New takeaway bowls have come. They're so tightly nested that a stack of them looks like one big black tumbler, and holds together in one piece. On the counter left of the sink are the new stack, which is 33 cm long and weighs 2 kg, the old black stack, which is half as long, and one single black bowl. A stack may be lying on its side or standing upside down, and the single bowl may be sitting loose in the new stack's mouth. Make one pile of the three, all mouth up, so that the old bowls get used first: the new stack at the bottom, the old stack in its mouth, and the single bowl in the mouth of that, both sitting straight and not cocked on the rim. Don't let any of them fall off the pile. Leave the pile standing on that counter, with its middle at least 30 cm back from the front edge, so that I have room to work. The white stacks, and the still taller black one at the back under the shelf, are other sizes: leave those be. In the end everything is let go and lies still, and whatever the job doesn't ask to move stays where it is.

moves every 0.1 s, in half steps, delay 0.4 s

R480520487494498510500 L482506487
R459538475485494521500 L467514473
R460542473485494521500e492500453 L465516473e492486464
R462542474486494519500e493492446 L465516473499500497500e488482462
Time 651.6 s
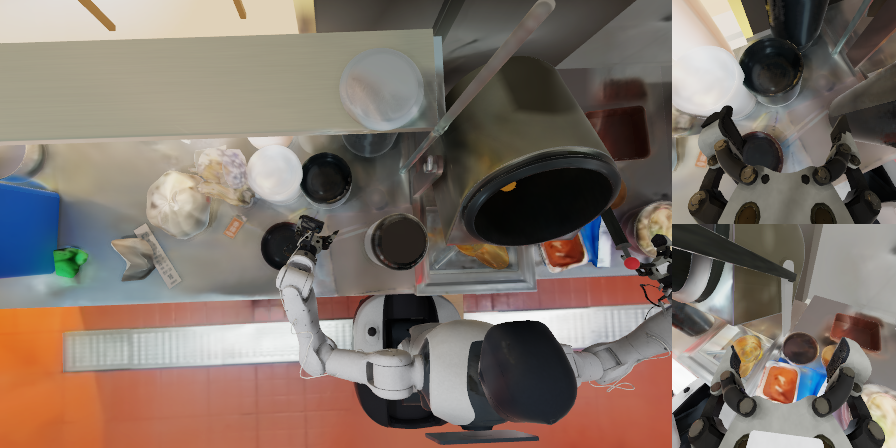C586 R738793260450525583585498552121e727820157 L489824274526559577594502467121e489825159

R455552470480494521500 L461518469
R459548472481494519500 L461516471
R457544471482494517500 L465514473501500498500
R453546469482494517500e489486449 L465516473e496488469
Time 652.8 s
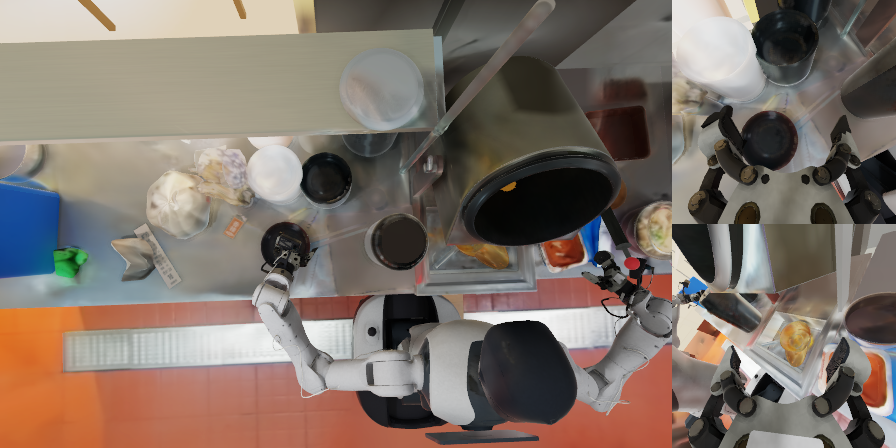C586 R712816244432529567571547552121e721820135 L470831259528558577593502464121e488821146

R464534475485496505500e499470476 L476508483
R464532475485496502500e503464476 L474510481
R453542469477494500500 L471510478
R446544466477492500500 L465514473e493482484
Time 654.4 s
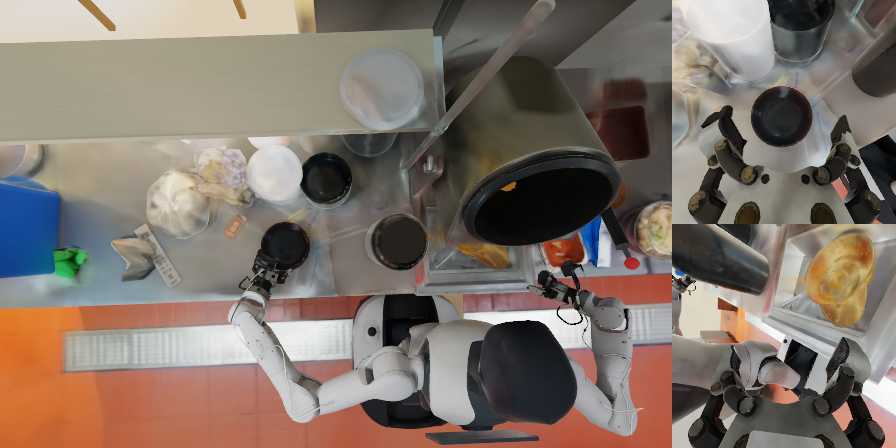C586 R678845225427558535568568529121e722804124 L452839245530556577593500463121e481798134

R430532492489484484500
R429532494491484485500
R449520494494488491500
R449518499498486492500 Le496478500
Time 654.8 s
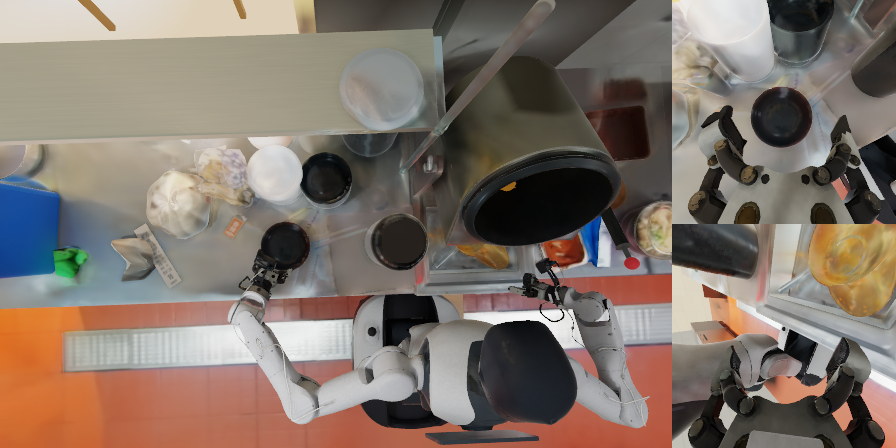C586 R666852222432570522573564524121e727800132 L452838245531556577593500463121e480796134

R441524508501486491500 Le496474500
R429526508504482490500 L501504498
R451518503501486494500
R452516506505484496500
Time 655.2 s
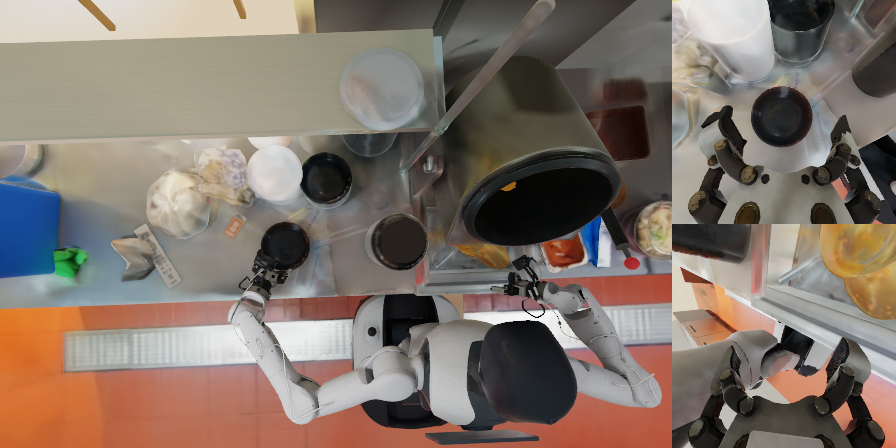C586 R654858221437577513577559526121e734796148 L452838245530555577593500464121e480795134

R442520518511486497500
R436526517512482496500
R455522505507486497500 Le494478501
R456520510512486500500 Le494476501
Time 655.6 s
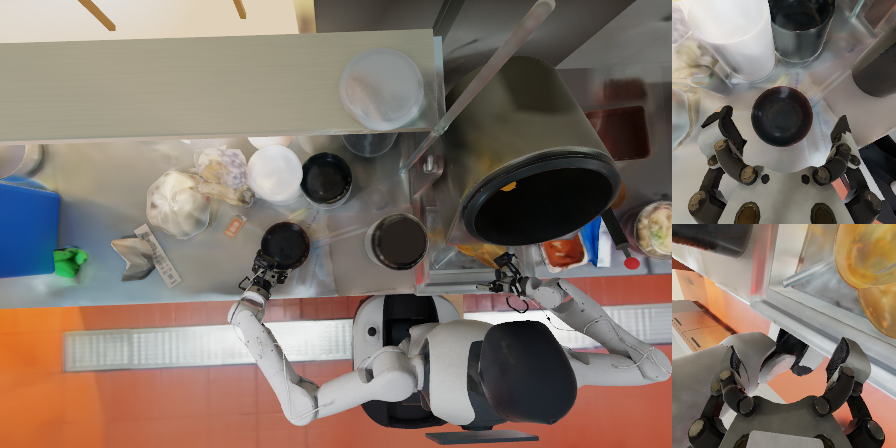C586 R643862223440579509577554534121e737790167 L452838245530556577593500463121e479793133

R444522522518484504500
R440524521518482504500
R440524521520482505500
R437522527525480509500e447488585
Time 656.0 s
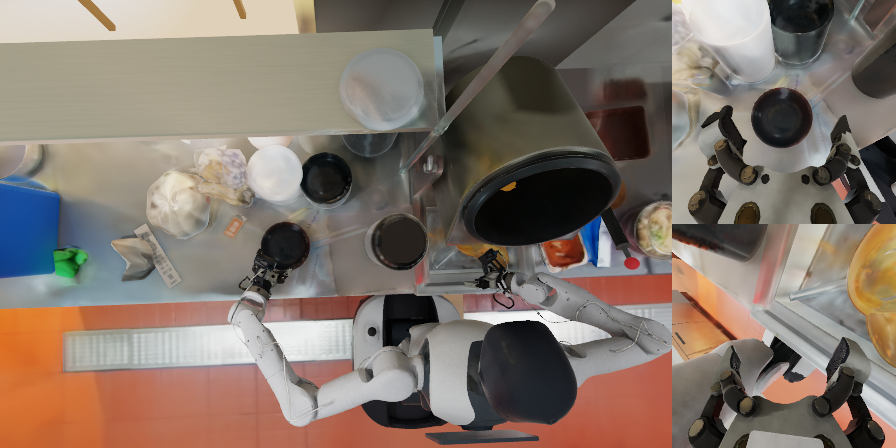C586 R632866227440579511574550545121e734785187 L452838245531556577593500463121e479791134

R453518515516486508500e457484565
R457520516519484507500 Le496480502
R447518528528482512500 Le496478502
R462518516516488508500
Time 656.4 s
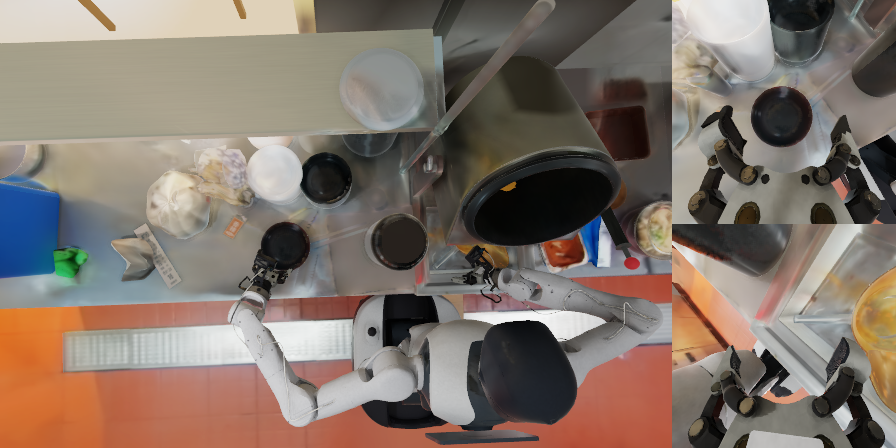C586 R620869234434574516566545560121e728784202 L452839245531556577593500463121e479790134

R463518515516488508500e452494548
R451514526527484514500e439496556
R447520528531480514500
R445524527530480516500
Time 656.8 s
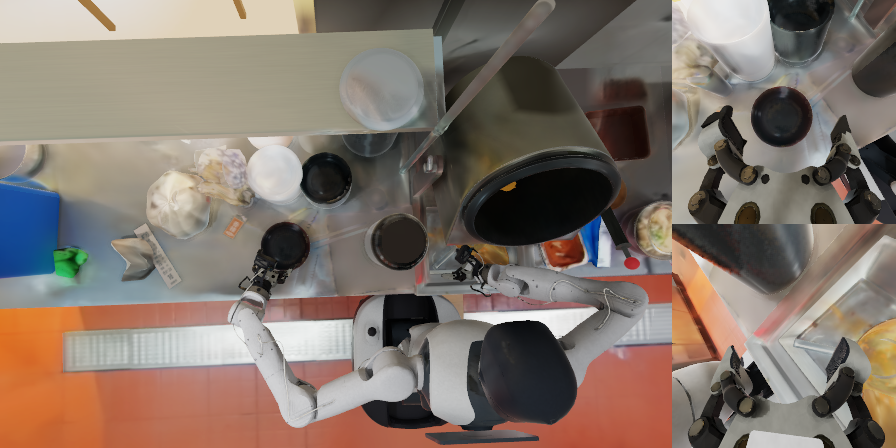C586 R611872239427566520556539574121e719784214 L452839245531556577593500463121e479787134

R449524525528482515500e432524545
R451520526528484515500e426520544
R470516510518488509500
R474516508514490508500
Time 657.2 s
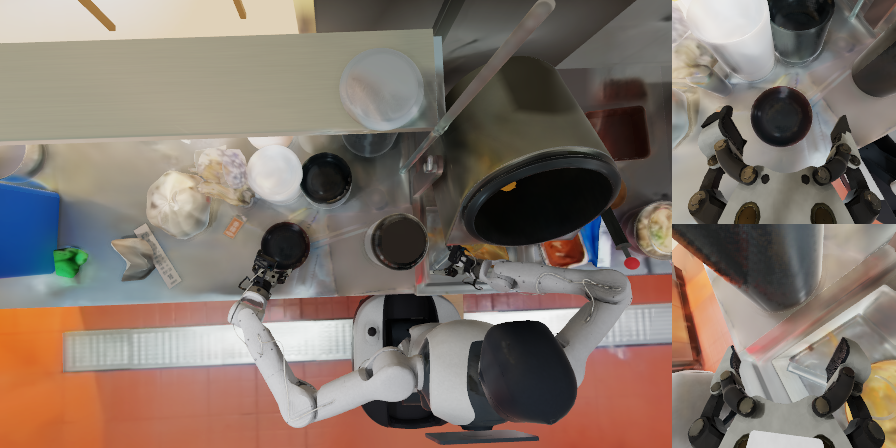C586 R601874245419553524543528586121e709785223 L452839245531556577593500463121e479787134

R471512513517488511500e448514524
R471512517517490511500e438510525
R481512507511492505500
R485510505510494504500
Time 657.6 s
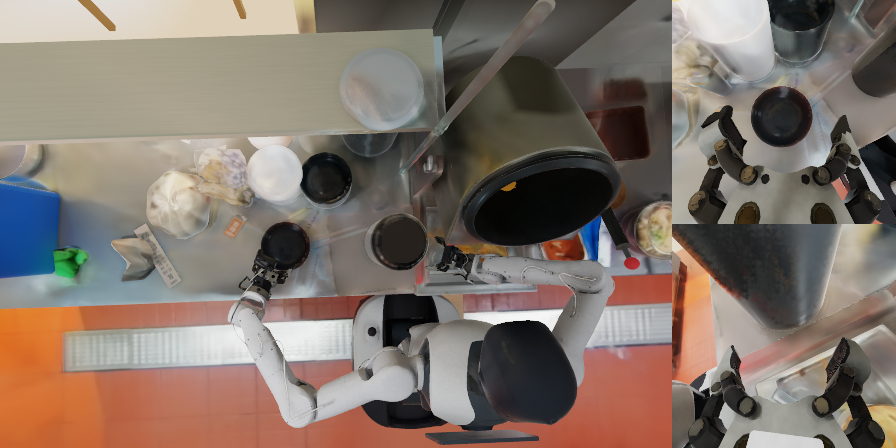C586 R593877249412541524533517593121e698789229 L452839245531556577593500463121e478787134

R485508505509494505500e458502514
R484506507509494505500e450498516
R483506504510492504500
R487504506507494504500
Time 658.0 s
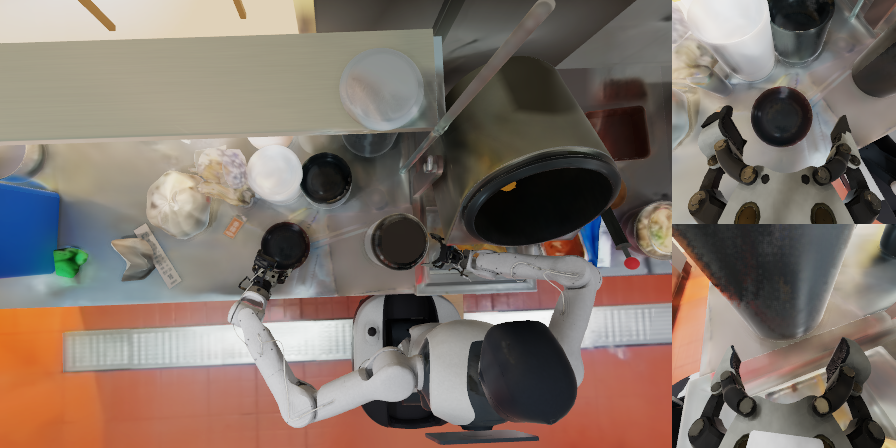C586 R589879252408533522526508596121e690791233 L452838245531556577593500463121e478787134

R488506504507496504500e463504507
R487506506507496504500e454500509
R490506501506494501500
R494502501
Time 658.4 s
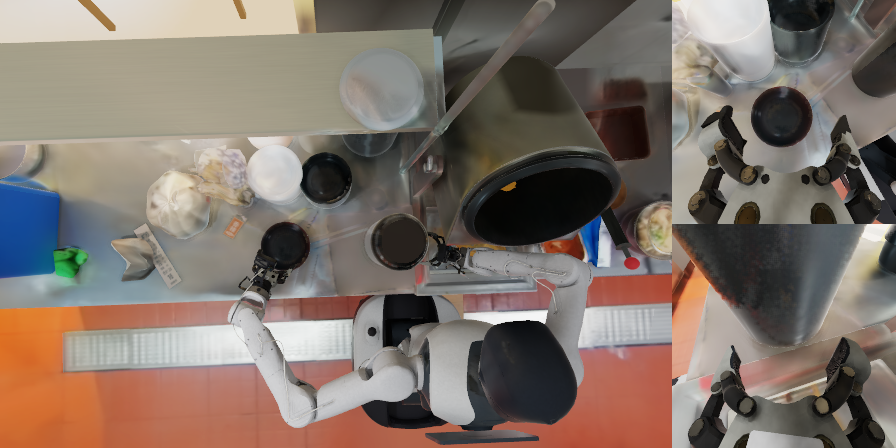C586 R586879254406528521522503597121e683792235 L452838245531556577593500463121e478787134

hold
hold
hold
hold
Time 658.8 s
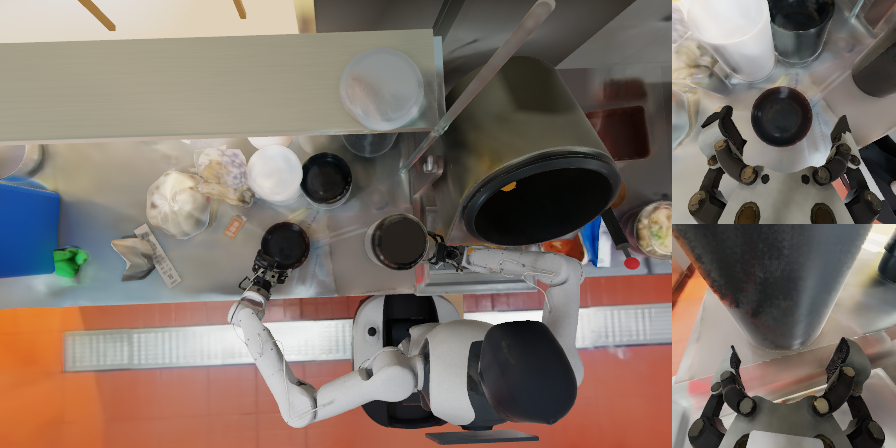C586 R584880255405524520520500598121e678793236 L452838245531556577593500463121e478787134

R492468497
R485434498
R479416503
R478420505
R473450502e480456502
R470476503e466476505
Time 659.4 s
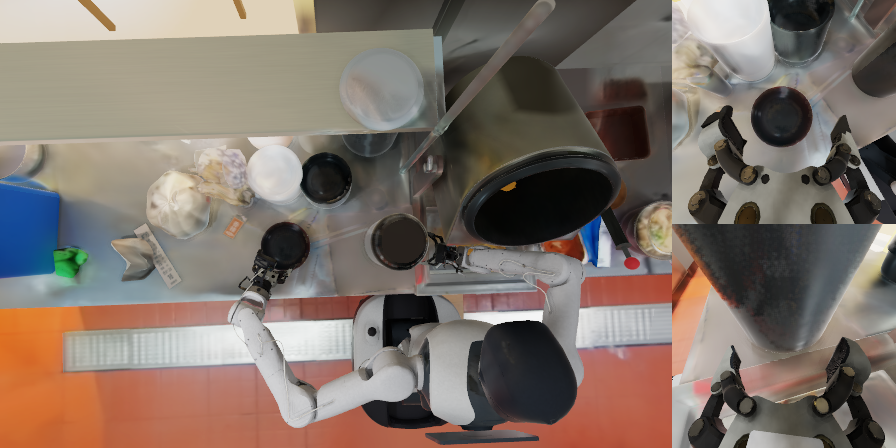C586 R583877254405525519519501598121e677790236 L452838245531556577593500463121e478787134

R464496494
R463498496
R450500493500498500500
R439502488500494500500
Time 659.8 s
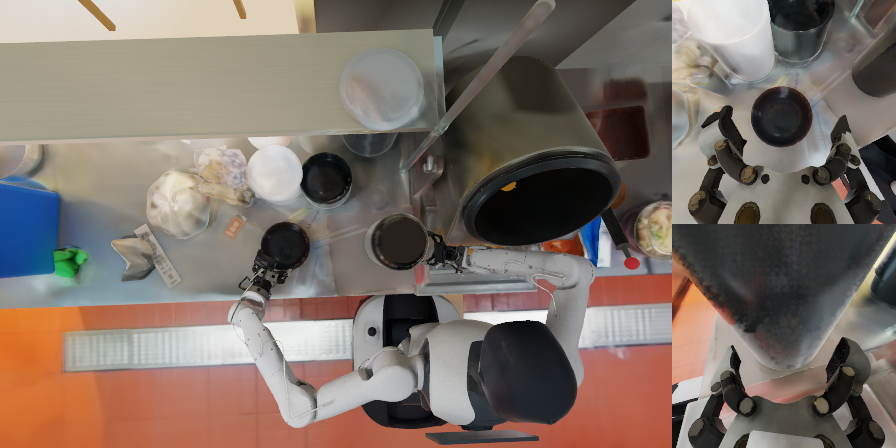C586 R578865254405524520520501598121e677781236 L452838245531556577593500463121e478787134

R429500477500492500500e438504502
R428500472499492502500e434502499
R428500472500490500500
R430500473499490502500
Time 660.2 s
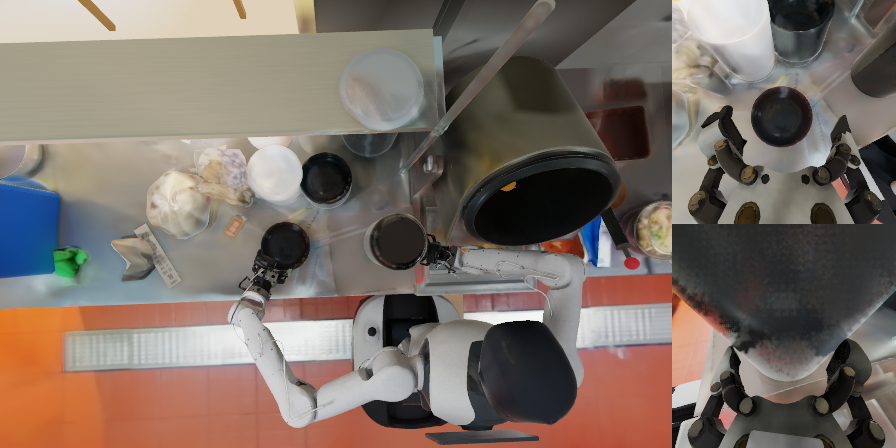C586 R570865254405525520520499598122e670781237 L452838245531556577593500463121e478787134

R428500472499492502500
R431502471497492501500e443508490
R430500469498492499500e441506489
R430502469500492500500
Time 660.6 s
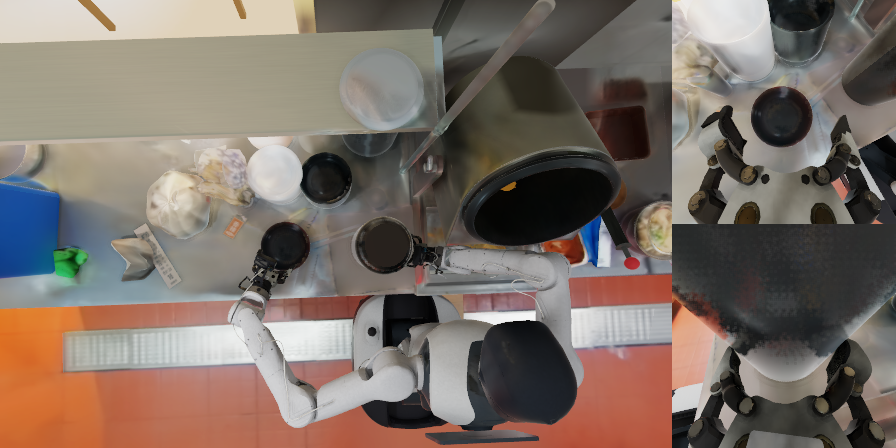C586 R557865252404525515516499599122e659782237 L452838245531556577593500463121e478787134

R431500467499492502500
R433500468499492502500
R431500467499492502500
R431500467497492501500
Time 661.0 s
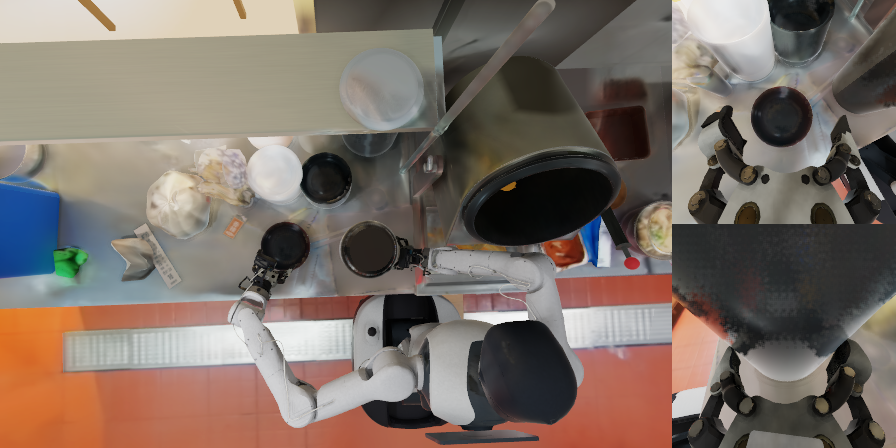C586 R545866248404525512512499599122e650784235 L452838245531556577593500463121e478787134

R437500466497492501500
R442500469500492500500
R446502469500494500500
R447500467497494501500
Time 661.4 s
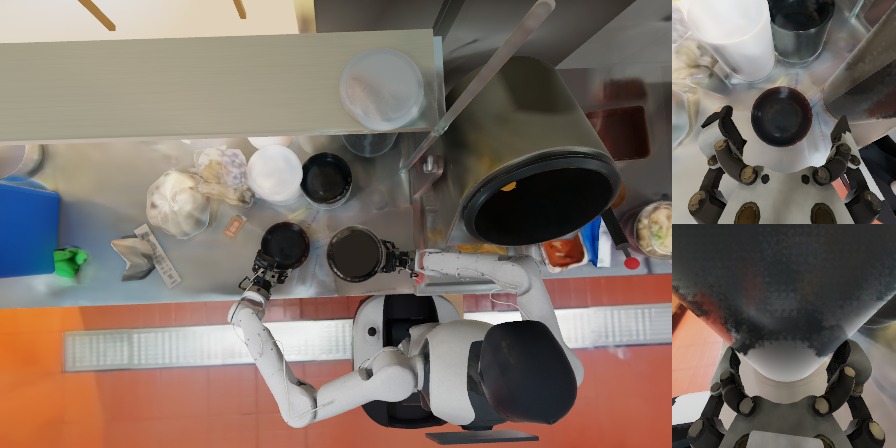C586 R532866244403524508508499600122e642788233 L452838245531556577593500463121e478787134

R483494475
R519486481
R521450492501502503500
R510416504502506504500
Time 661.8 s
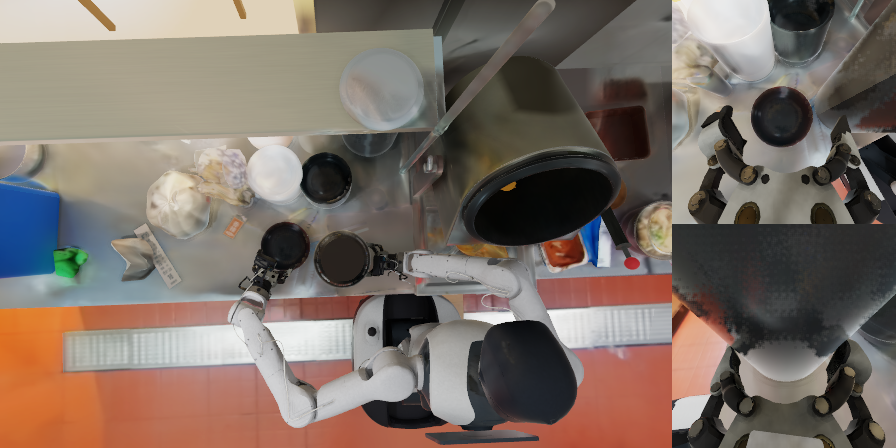C586 R522866241403525505505499600122e636790230 L452838245531556577593500463121e478787134

R501396503502506504500
R502396501501504503500
R500400500501504503500e539446510
R498404503502504504500e538456507
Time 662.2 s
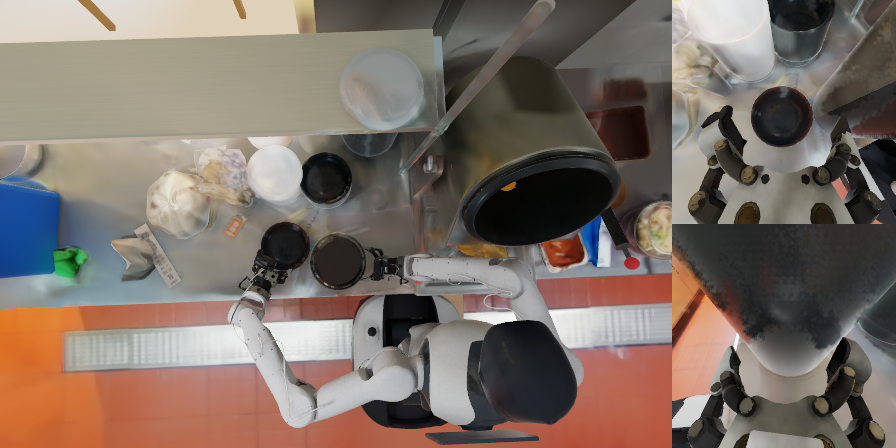C586 R522860237403524504504500600122e637786231 L452838245531556577593500463121e478787134

R492416505
R487428506
R491460504
R496482502
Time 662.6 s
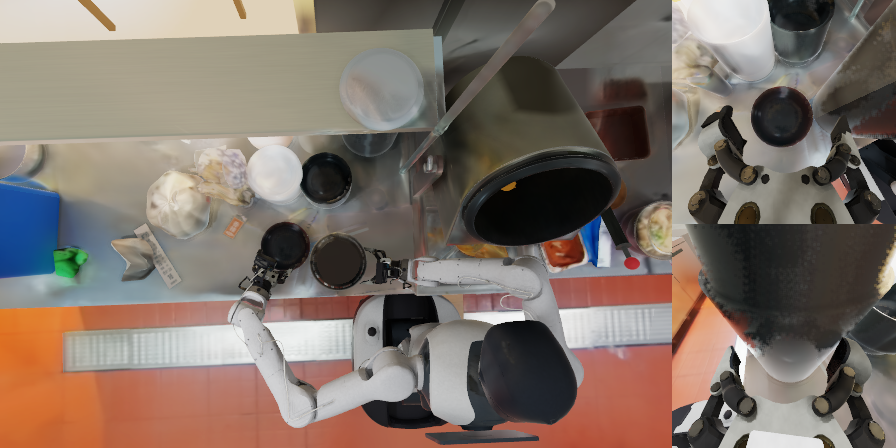C586 R522841236403522507507500600122e642774232 L452838245531556577593500463121e478787134

R499494502
R499494502
R500494500
R500494500
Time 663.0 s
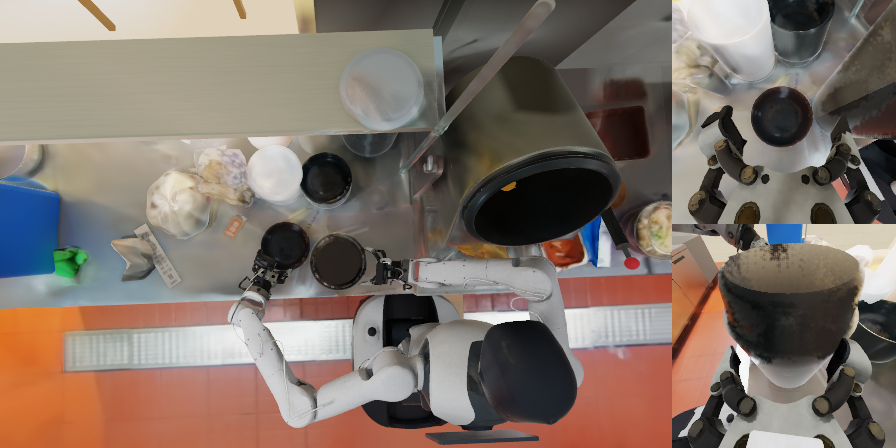C586 R520831237403521508508500600122e645768232 L452838245531556577593500463121e478787134

R500496500
hold
hold
hold
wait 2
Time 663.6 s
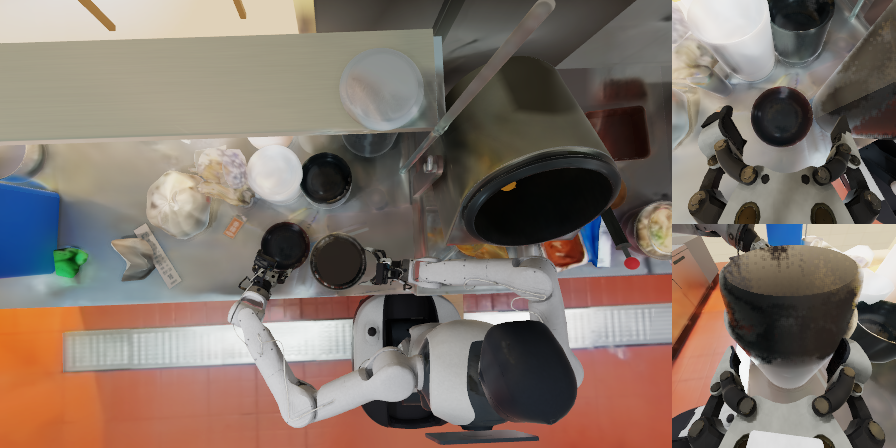C586 R520830237403521508508500600122e645768232 L452838245531556577593500463121e478787134

R510500506 L526500516
R521500511 L550500529500504500500
R521502511 L559498518500506500500
R516504505 L546500502
R514504500 L535494496499502502500
R518504502e520506505 L530488497500504504500
R529502502e530502509 L533474499503506511500
R539502501 L537466497502506515500
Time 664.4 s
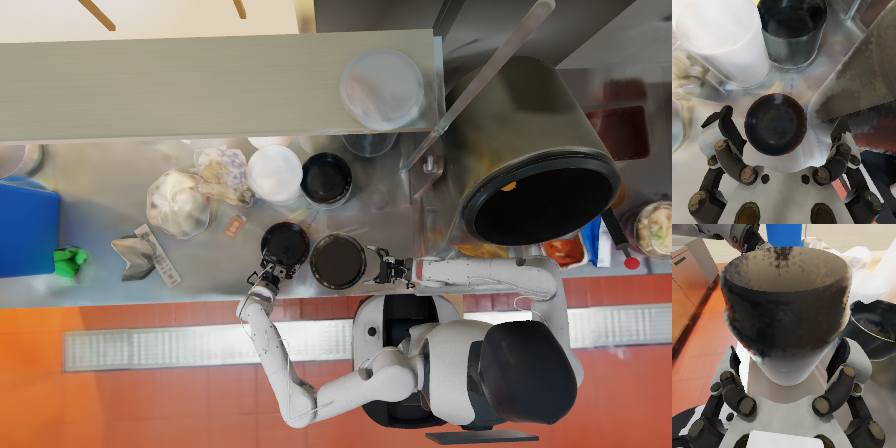C586 R523830238402521508508500600122e647767233 L460838249531556577592501462121e479787133

R548504499 L546458498501508517500
R554506500 L554454500502510520500
R552508499500502500500 L563454501503512518500e513524482
R546510502 L557464500502510515500e512530489
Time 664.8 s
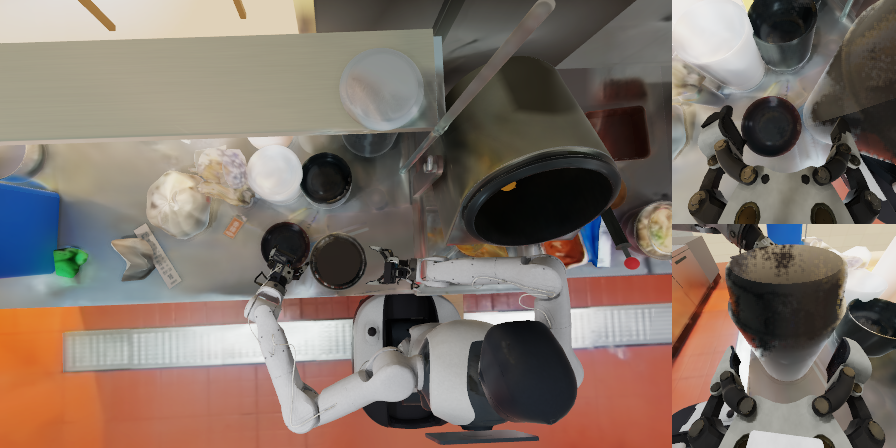C586 R528830237402521507507500600122e651767233 L466835248530558576591506460121e480787130

R537510502 L546470502503508511500
R524506503 L534480502502506508500
R521506501 L528484501500504507500
R521506501 L527486498500504507500e504526500
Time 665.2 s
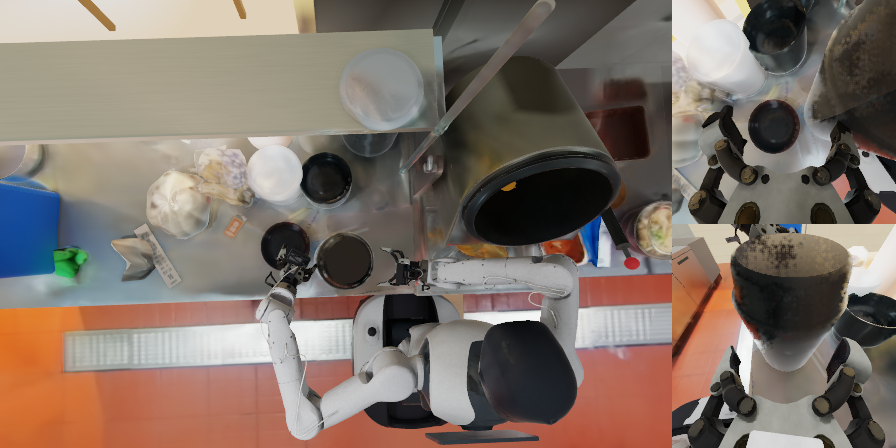C586 R537830236402520507508500600122e658765234 L474828248525562574588519456120e483789126

R520508503 L529488499500506504500e505532503
R515506502 L527490502502506501500
R513506501 L523490500501504503500
R513506501 L520492498500504504500
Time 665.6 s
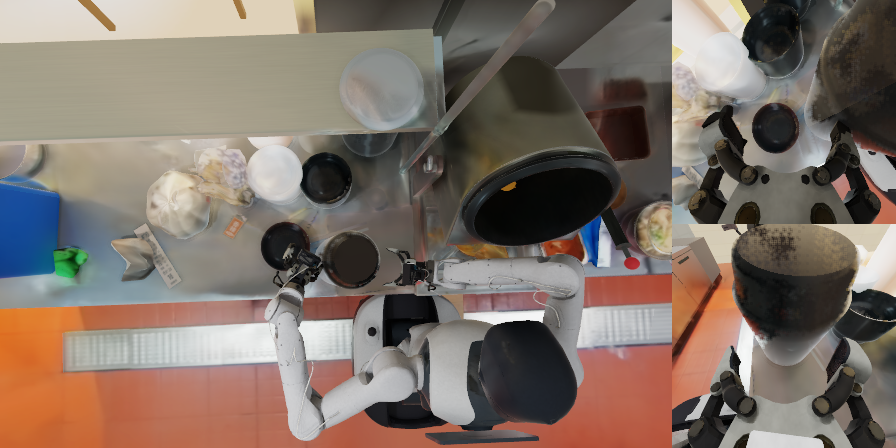C586 R542831236402520508508500600122e662764234 L479824248522564574585525454120e483791125

R515506502500500500500 L520492498e502520504
R515506502 L520494498501504503500e504526505
R508506503 L518494502
R503504502 L512498500
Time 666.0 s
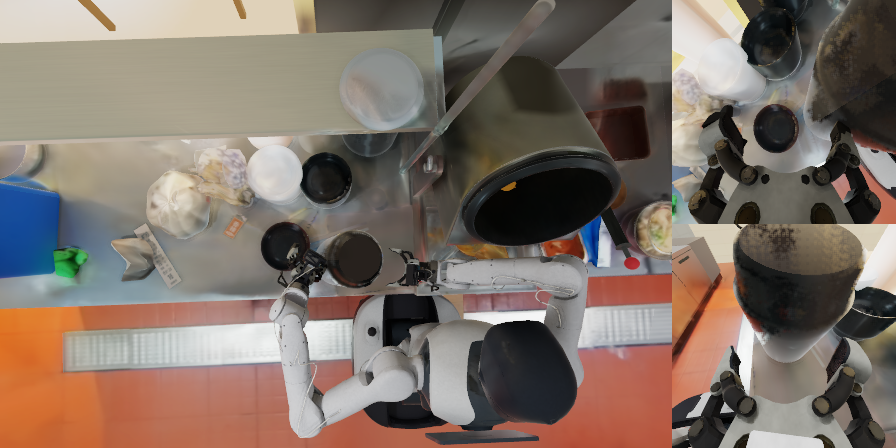C586 R545831236402520508508500600122e664764234 L483822248521564574583528452120e484795125

L506502499
L506502499
L506502499
L506502499
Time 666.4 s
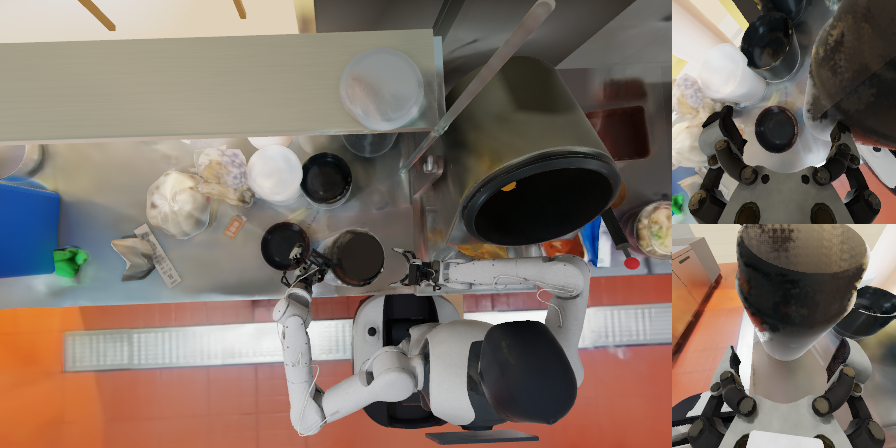C586 R546832236402520508508500600122e665764234 L485820248521564574582530451120e484797126

L506502499
L506502499
L504502500
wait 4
R504502505499504502500 L502498513
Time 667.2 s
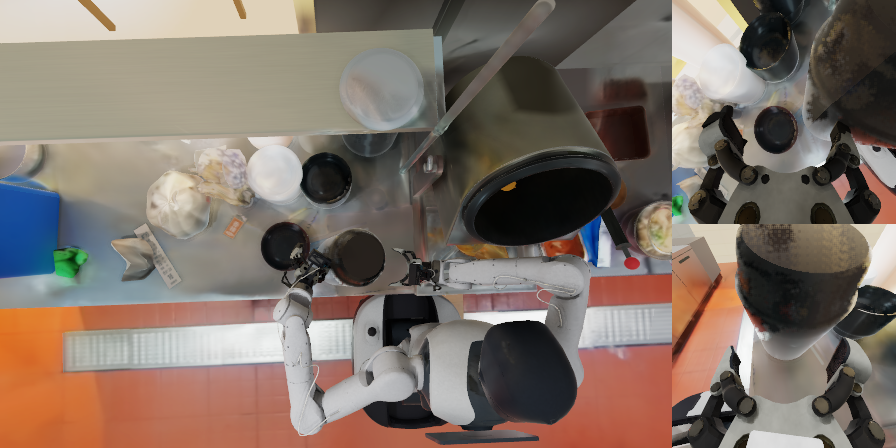C586 R547832236402520508508500600122e665764234 L485821248521564573582529450120e484797126

R508502510499506502500 L503496525
R511504509500508500500 L507494535500500504500
R511502509500508500500 L507492537
R509502508497506501500 L515490537500502504500e483502539
R508502510497506501500 L518488535499502506500e486504538
R504502505 L511488523
R504502500500502500500 L515488514502502504500
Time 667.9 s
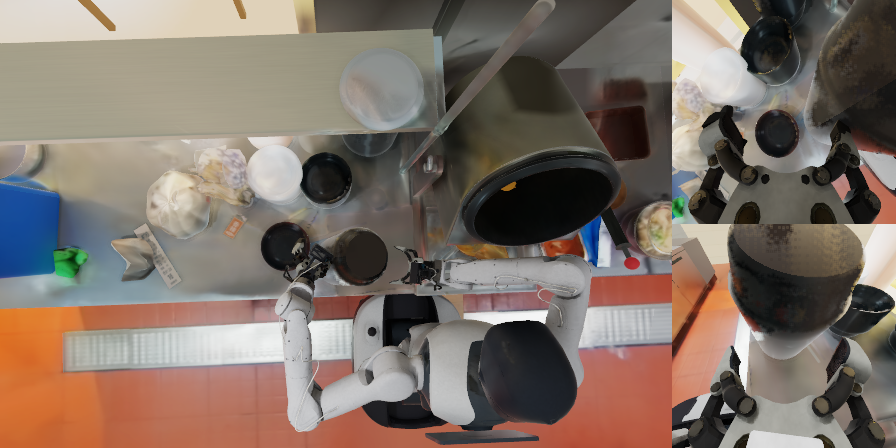C586 R548832238403519512512499599122e666764234 L487820253521565573581530450120e482796130

R503502502500504500500 L517490511501502506500
R505502503 L520490510501502506500
L512492507
L508494503500500504500
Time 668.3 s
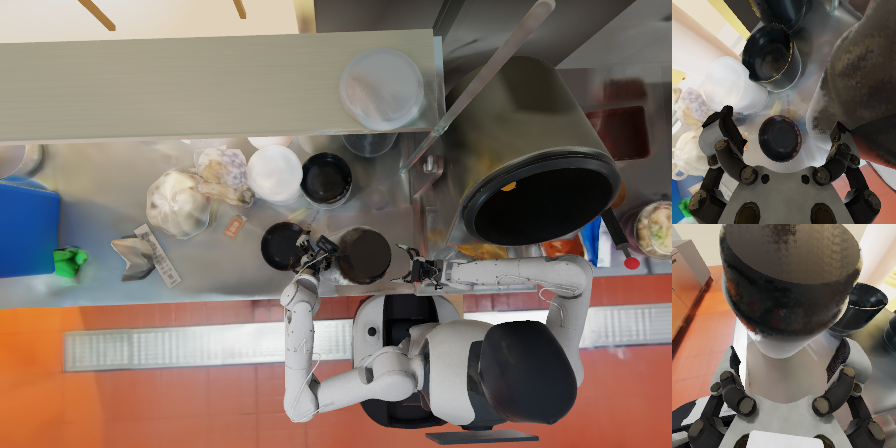C586 R549833240403519515515500599122e667764234 L490819258520566573580532449120e479795136

R501502498 L509492501
R503502499500502500500 L512492500500502504500e499510509
R502502501 L511490502e499510509
R502502501 L511490502502500504500
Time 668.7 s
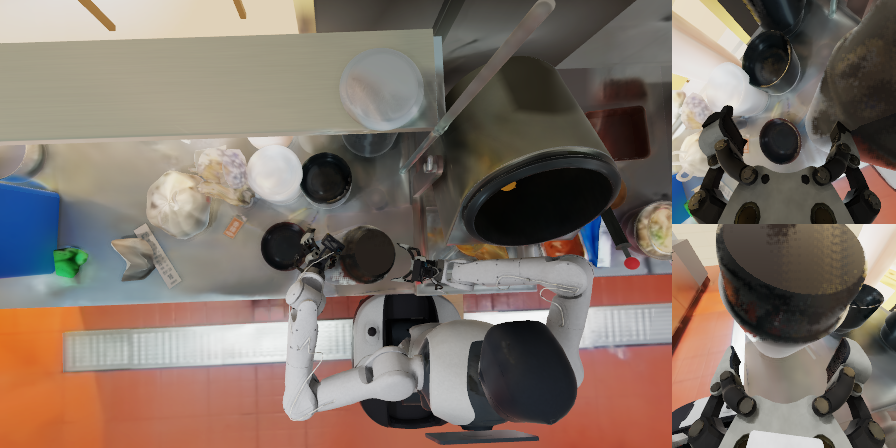C586 R550833241403519517517500599122e668764234 L494817260519566573579534448120e478795138

L504494500
hold
L493498500
L492498502
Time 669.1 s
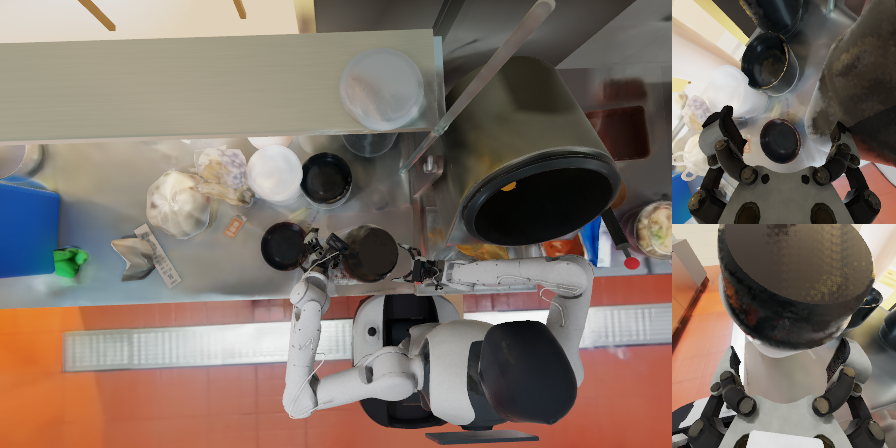C586 R550833241403519517517500598122e668764234 L497816260519567572577536447120e478796139

L492498502
L494498501
L494498501
hold
hold
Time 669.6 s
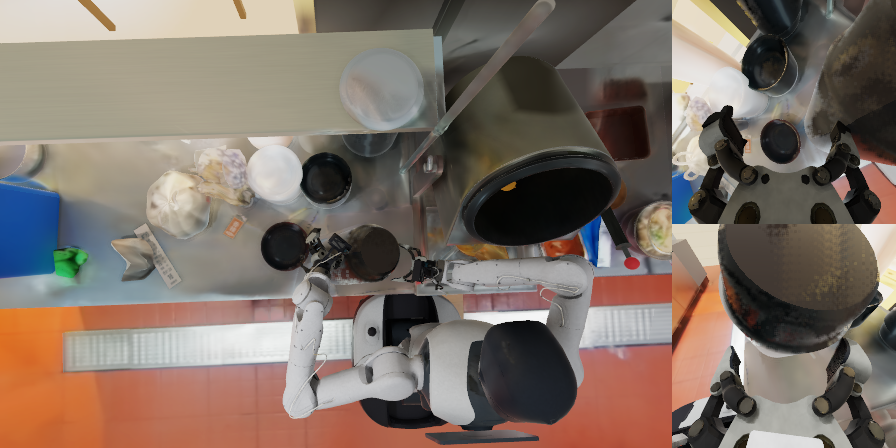C586 R551833241403519517518500598122e668765234 L498816260518567572577536447120e478796139

hold
hold
R512502500 L513494498498502503500
R523506498499502502500 L525490497499504506500
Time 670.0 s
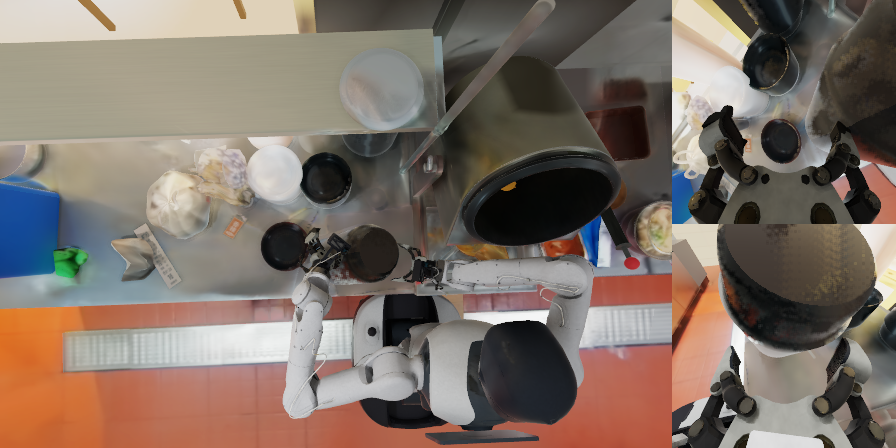C586 R551833241403519517518500598122e668765234 L497816260518567572577537448120e478796139

R532512494 L543488496500506507500
R536514492 L545490495499504509500
R537516493 L545490495499504509500
R536516492 L544488494499506509500
R535516493 L541490495499506509500
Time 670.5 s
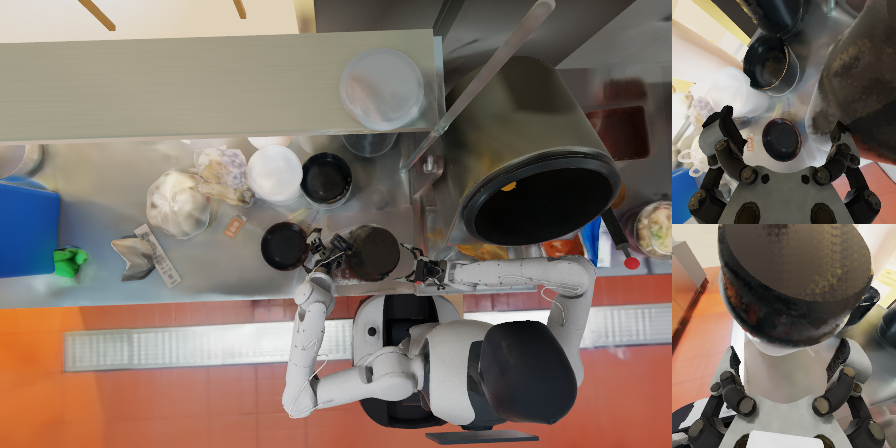C586 R553834241403519518518500598122e670765234 L499815259516568572576538447120e478795140

R532514489 L538492495499504509500
R531516491 L533494497499504506500e497500517
R527514491 L528496496500504504500e498502515
R516508493 L518498497
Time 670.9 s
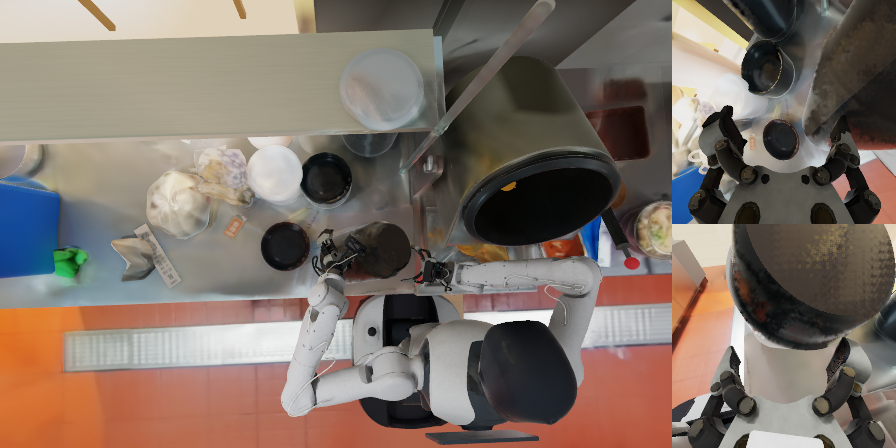C586 R561837240404519519519500598122e674766234 L507813258513569571572543445120e477793142

R510504495e512510500 L511500497
R511504493 L507500500
R513506494 L507502500
R510504495501498503500 L507502500499502502500
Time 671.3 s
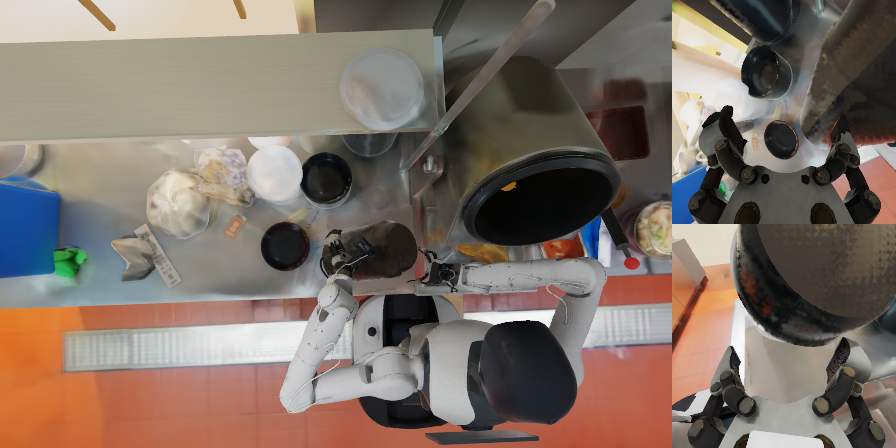C586 R567841238404519519519500598122e677766234 L513811258512570571569545444120e476793144

R508502495 L506502499
R508502495 L504502498
R508504495 L504502498
R506500494
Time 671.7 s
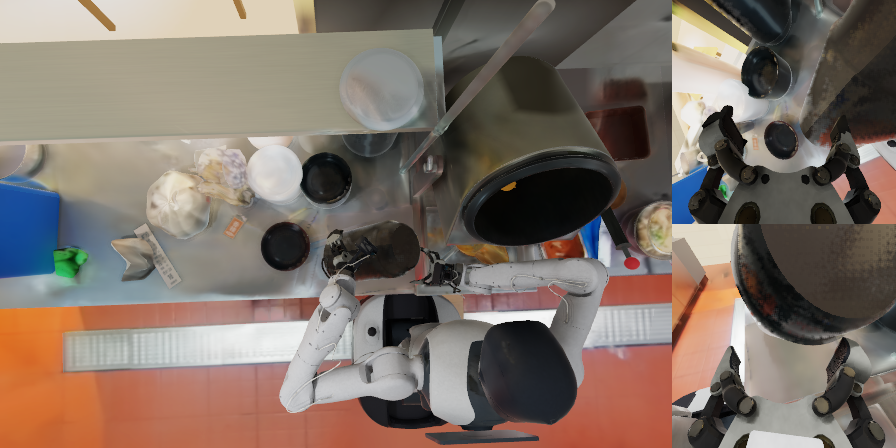C586 R570842238404519519519501598122e679768234 L513811258512570571569546444120e476792145

R500498496
R498494496
R498494496
R498494496
